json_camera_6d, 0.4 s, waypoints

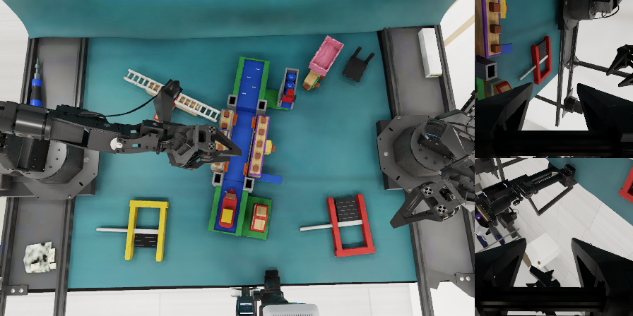R 292 107 528, -67 56 49, 64 9 76, 49. L -18 -8 599, 88 12 46, 47 -22 -85, 48. Camera 800, 0 -21 -98
{"right": {"position": [0.292, 0.107, 0.528], "rotation": [-0.383, -0.827, 0.413, 0.638, 0.087, 0.765], "gripper": 0.049}, "left": {"position": [-0.018, -0.008, 0.599], "rotation": [-0.002, -0.969, 0.249, 0.472, -0.220, -0.854], "gripper": 0.048}}

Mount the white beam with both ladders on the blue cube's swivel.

{"right": {"position": [0.292, 0.107, 0.528], "rotation": [-0.382, -0.827, 0.413, 0.638, 0.088, 0.765], "gripper": 0.049}, "left": {"position": [-0.054, -0.038, 0.631], "rotation": [-0.147, -0.989, 0.027, 0.599, -0.111, -0.793], "gripper": 0.050}}
